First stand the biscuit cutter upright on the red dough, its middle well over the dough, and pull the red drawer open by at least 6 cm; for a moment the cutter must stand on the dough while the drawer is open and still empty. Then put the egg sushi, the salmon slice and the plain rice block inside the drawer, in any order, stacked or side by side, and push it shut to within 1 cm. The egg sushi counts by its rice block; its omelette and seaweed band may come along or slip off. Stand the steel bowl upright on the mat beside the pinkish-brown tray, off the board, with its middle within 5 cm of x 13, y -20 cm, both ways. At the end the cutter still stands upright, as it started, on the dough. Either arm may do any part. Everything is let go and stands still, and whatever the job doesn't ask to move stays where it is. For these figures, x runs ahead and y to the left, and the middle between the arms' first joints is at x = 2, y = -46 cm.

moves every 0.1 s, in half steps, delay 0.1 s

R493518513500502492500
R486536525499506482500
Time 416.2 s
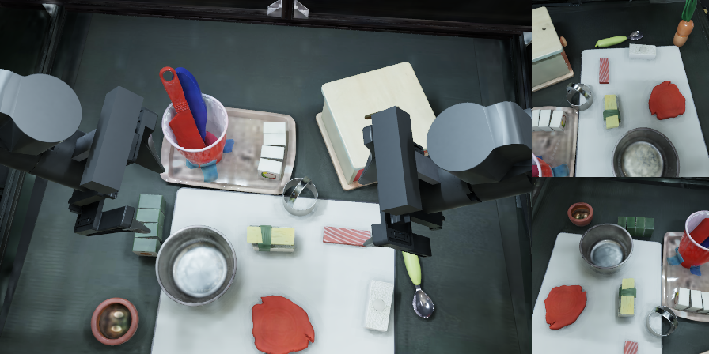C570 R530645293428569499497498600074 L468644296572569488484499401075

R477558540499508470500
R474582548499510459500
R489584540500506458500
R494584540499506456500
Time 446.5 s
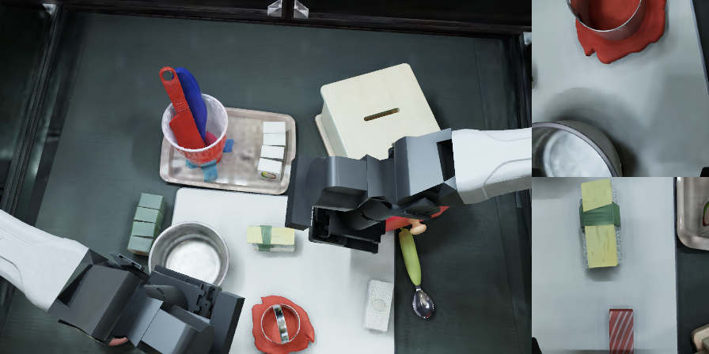C570 R532687298469595503511501599044 L468689273529595510470519406037

R482540501 L501498504
R487534501 L501496504
R492532500 L501496504
R494530500 L503496503
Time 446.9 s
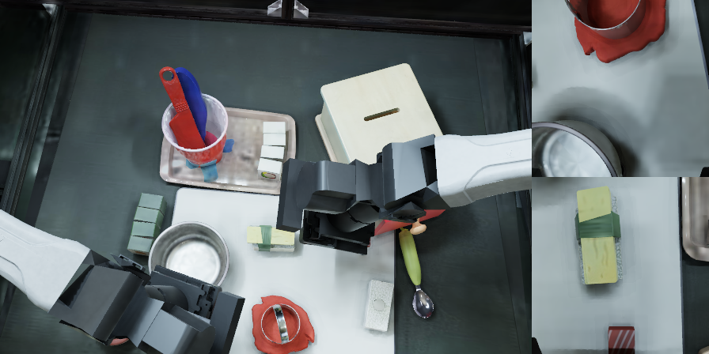C570 R530691298468595503511501599044 L468689273529595510470519406037

R496532499 L503496503
R496534499 L501496501
R496532499 L503496500
R499526499 L503496500
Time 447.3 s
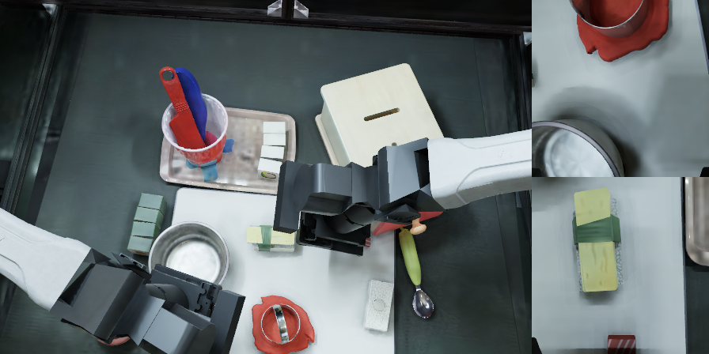C570 R529693298467594503511501599044 L467689273529595511471519406037

R501520499 L503496500
R501518499 L503496500
R504518499 L503496500
R504518499 L504496499
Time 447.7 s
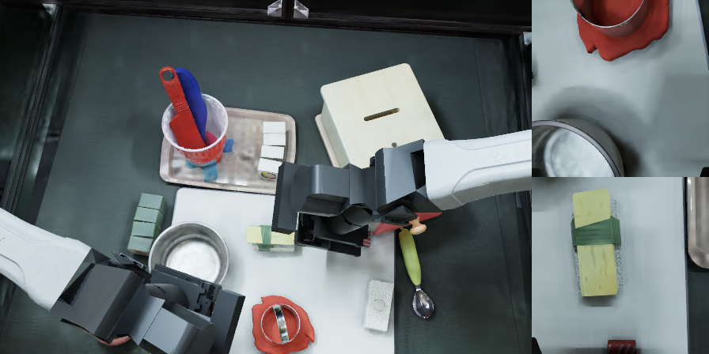C570 R528694299467594503511501599044 L467689273528595511471519406037

R504516499 L504496499
R503510497 L504496499
R501504499 L503496500
L503496500
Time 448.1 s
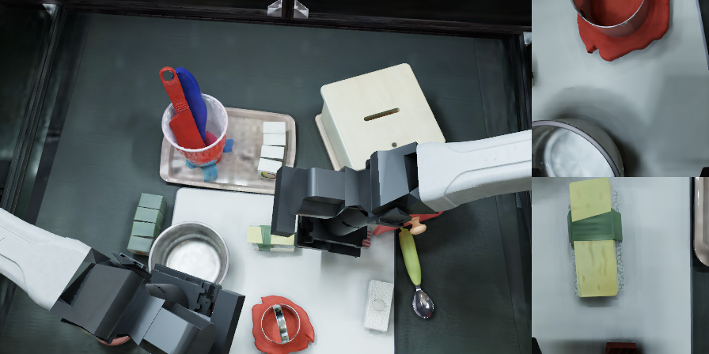C570 R529696299469595503510500600044 L467689273528595511471519406037

L503496500
L504496499
L503496500
hold
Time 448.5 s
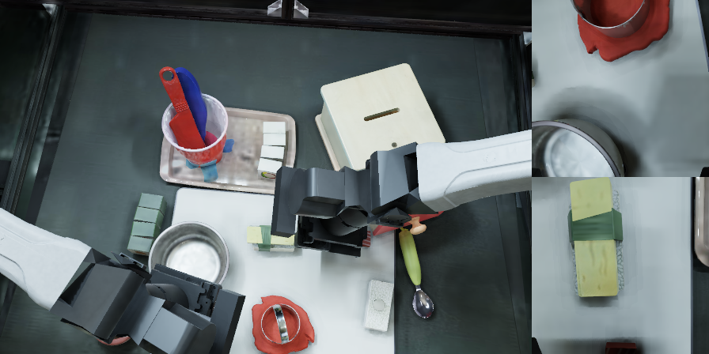C570 R529696299469595503509500600044 L468689273529595510471519406037

hold
hold
R500498500499502501460 L500500500500500500463
R500498500499502501460 L500500500500500500463
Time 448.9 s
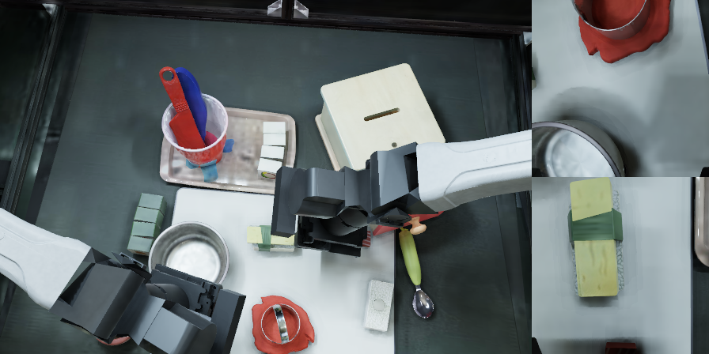C570 R529696299469595503509500600036 L468689273529595511471519406030

R499498499499500501471 L500500500500500500477
R500498500501500501480
R500498500501502501480
R500498500501502501480
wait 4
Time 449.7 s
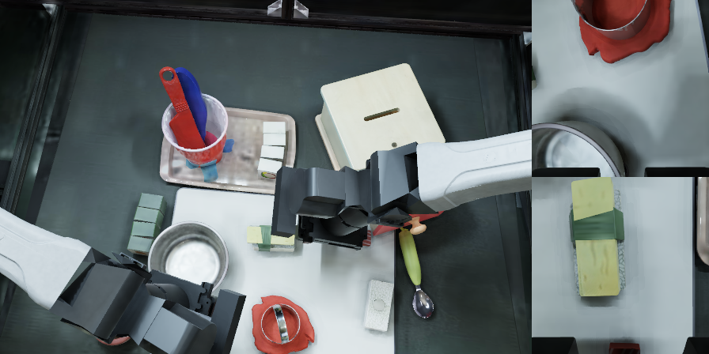C570 R529696298469595502509501600021 L468688273529595511471519406003

hold
hold
R501470501 L499482499
R501442501500498500490 L499464499
R501398496500494500490 L496438501
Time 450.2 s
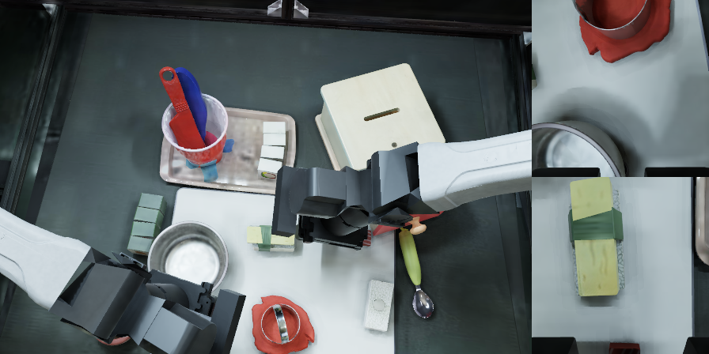C570 R529696298469595502510501600021 L468688273529595511471519406003

R497358492500488503490 L492418506
R499350479500474503490 L470410521
R510364467500460500490 L450408535
R526414458500450492490 L432426551
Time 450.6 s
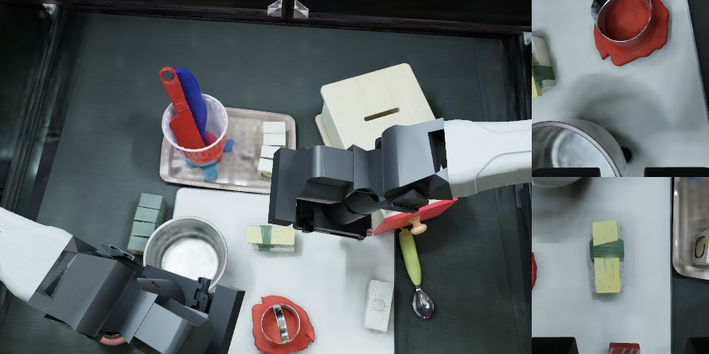C570 R526677298465593502506500600021 L467677274530595510472519406003

R533454456501444487490 L425446558
R533480468499456487490 L436476547503504506497
R526486469499454490490 L433492552503504508497
R516482467497452497490 L435498554503506508497
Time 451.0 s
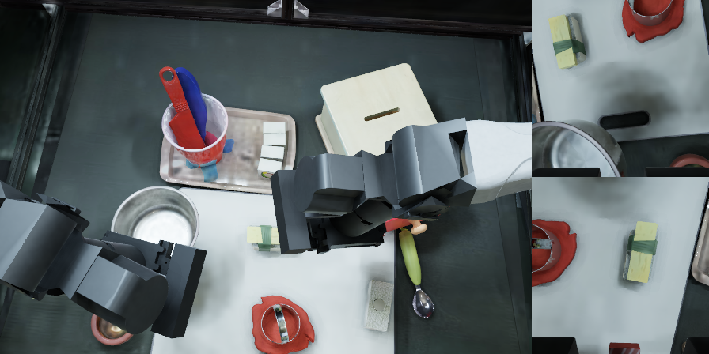C570 R529671293469595496484499599021 L459667282532594510474519405003

R509482469497458500490 L445500547501506507497
R507482465497456503490 L445494549501506504497
R509482466497452503490 L445496552500506503497
R510482470499458501490 L449502545500506506497
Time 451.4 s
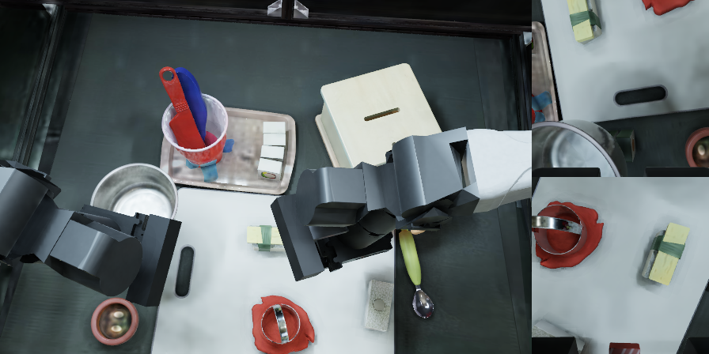C570 R530671289471595491466499594021 L451666290531594511475520405003

R514484469497456500490 L448504552500508506497
R518486468497452500490 L449508554500508506497
R517486472497458500490 L455512545500508506497
R520486472497456500490 L457516551500510503497
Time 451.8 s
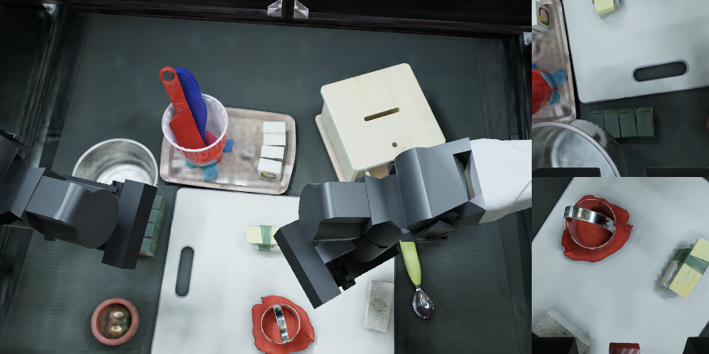C570 R531671286473595485449499586021 L444665299530595512476520405003

R524490470497452500490 L459522555500510503497
R523492475497458500490 L465524547499510504497
R527492473497456497490 L470532547500510503497
R527490470499452499490 L476540547499514501497
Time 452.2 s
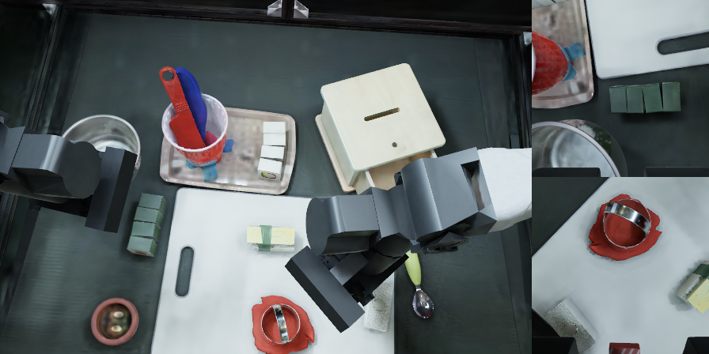C570 R532671283476595481434499575021 L437667309529595513477520405003

R524490476497458500490 L480540540499512501497
R530490473497454500490 L487546535499512499497
R533492473496450499490 L497552528499514496497
R525492477496460499490 L503546520497512494497
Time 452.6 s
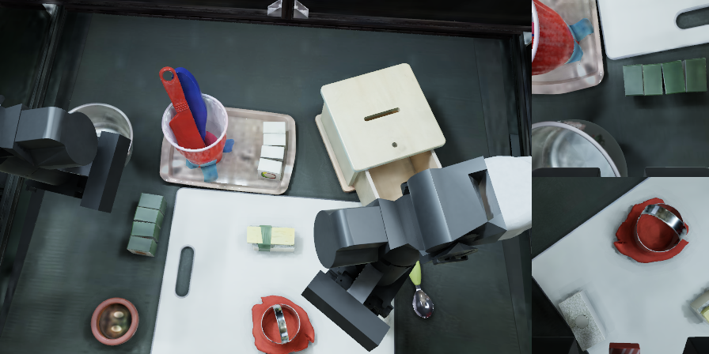C570 R535671280480595477421498562021 L432672316527595513476520405003

R527492476496458499490 L504546516499512496497
R530494476497456500490 L513542510499512493497
R527492479499462499490 L511536506499510493497
R527492479496464499490 L510538504497508494497
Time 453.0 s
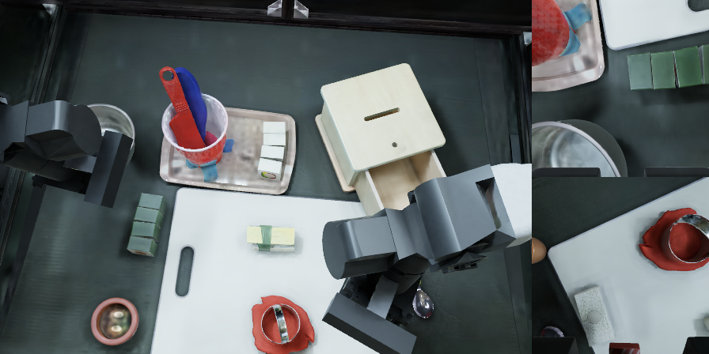C570 R538672277485595474412499547021 L431679320526596512474519405003

R523492483496468499490 L513534501499508493497
R521492484496472499490 L511532500499506493497
R521492484497474500490 L510530499499506496497
R518492484497476500490 L510528499497506494497
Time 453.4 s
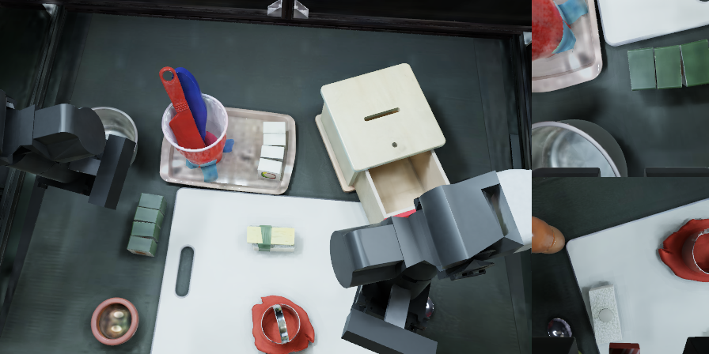C570 R540672276488595472406499535021 L431684321527596512473520406003

R520492486496478499490 L508528500499506496497
R514490489496484499490 L507524499499506496497
R514492489496484499490 L506524497499506496497
R516492487496484499490 L508524497
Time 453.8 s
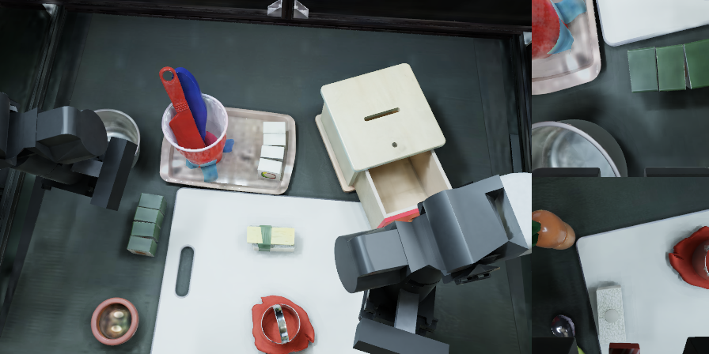C570 R541672275490595472404499529021 L431686321528595512473520406003

R516494487496484499490 L506528497
R516492487496486499490 L506522497
R513492490496490499490 L506516497
R510490490496492499490 L504514496
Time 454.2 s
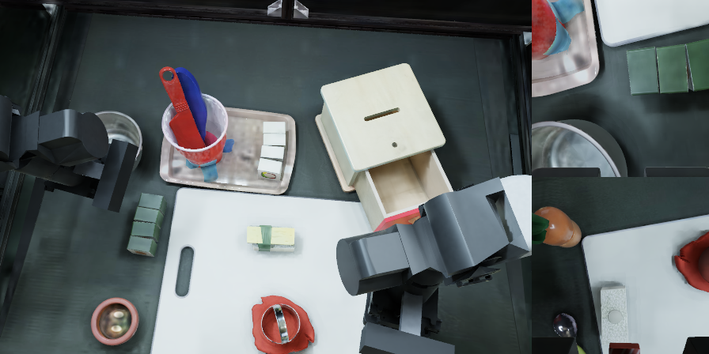C570 R542673275492595471403499525021 L431688321529595512473520406003

R510490490496492499490 L504512496
R510490490496492499490 L501514496
R510490490496494499490 L501514496
R508490492497494500490 L500512497
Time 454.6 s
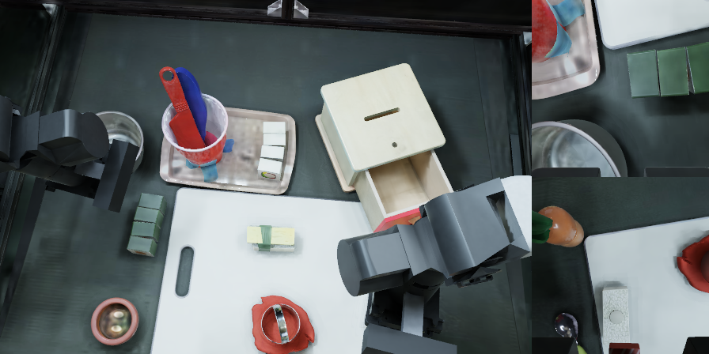C570 R543673274493595471403500523021 L432689321530595512473520406003

R504490496 L501506499
R500494497 L501504499
R497496500 L500504497
R496498499 L500502497
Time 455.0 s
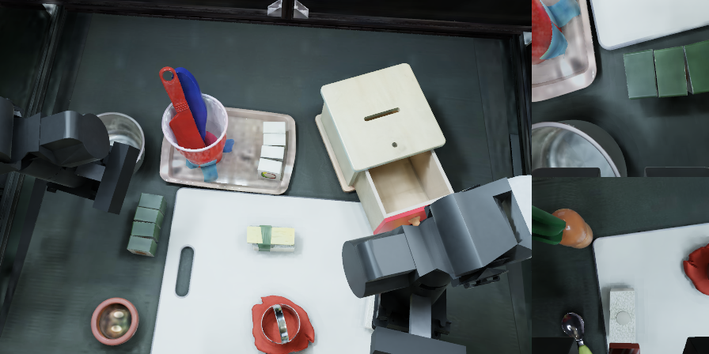C570 R544672274494595470402500521021 L432689321530595511471520406003

R494498500
R494498500
R494498500
R494498500
R494498500
R494498500
R497498500
hold
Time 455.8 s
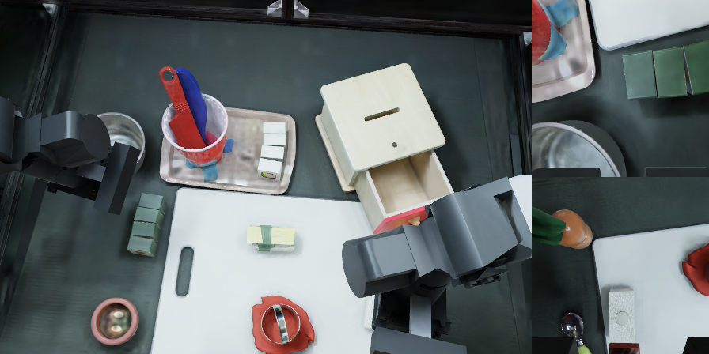C570 R544672274493595469402500521021 L432690321530595511471520406003

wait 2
R497512494 L499500499499500501539
R497522489 L499500499499500501539
R497538480 L497500500501500501533
R500554477500500497490 L497498503501498501511
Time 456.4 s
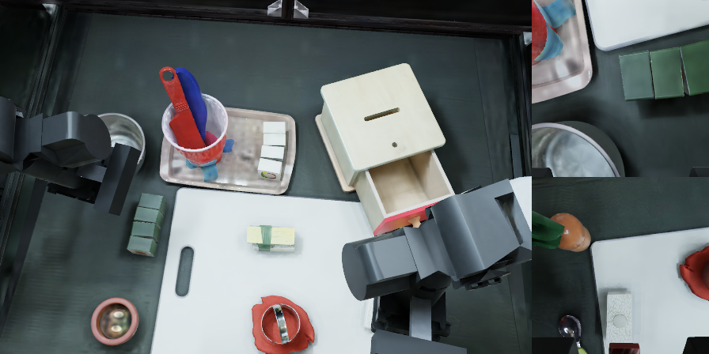C570 R543672272492595469402498520021 L432690321530595510471519406038

R504566479 L497498503
R501568482 L499498504
R499566484 L489470500
R499564487 L480442494
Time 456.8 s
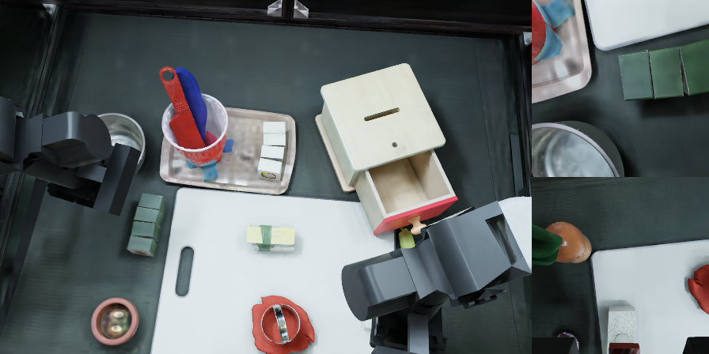C570 R543678269492595468402498518021 L432690320529595510471518406043

R497556492 L476420493
R500550494 L479416493
R501544496 L475432494
R506536500503502494490 L475462497
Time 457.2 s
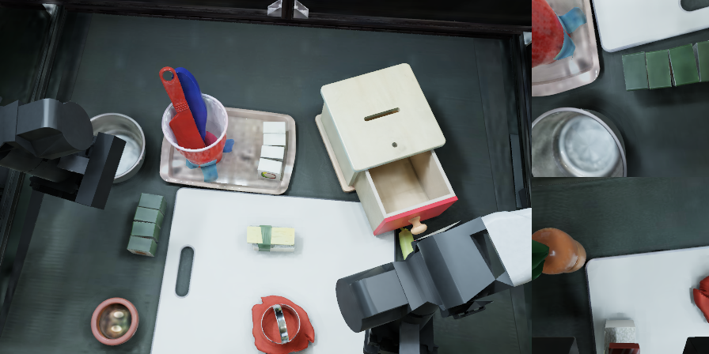C570 R542683267492594468402498519021 L430679319531594509471519406043

R507536501503502494490 L475470500
R508536503504502493490 L480470500
R511538503504502493490 L486462500
R511538503504502493490 L493462501
